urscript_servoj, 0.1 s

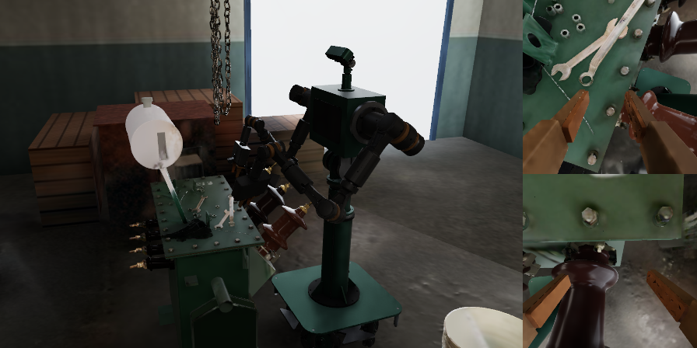R joints 113 -83 72 120 9 -124 -155, 359 -436 43, 28 -1 -96, -4 -100 0, 72. L joints -127 -88 146 -102 -39 90 4, 475 77 101, 11 -46 -88, -96 -28 2, 32. Camera 986 1678 838, -32 -88 -34, -94 34 0
servoj([1.9682, -1.4537, 1.2501, 2.0886, 0.1631, -2.1593, -2.7058]) # right
rq_move(0) # right
servoj([-2.2086, -1.5435, 2.5534, -1.7806, -0.6787, 1.5686, 0.0741]) # left
rq_move(143) # left

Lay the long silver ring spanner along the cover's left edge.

servoj([1.9710, -1.4503, 1.2546, 2.0889, 0.1667, -2.1616, -2.7086]) # right
servoj([-2.3539, -1.7418, 2.6228, -1.4292, -0.7588, 1.5680, 0.2911]) # left
rq_move(140) # left
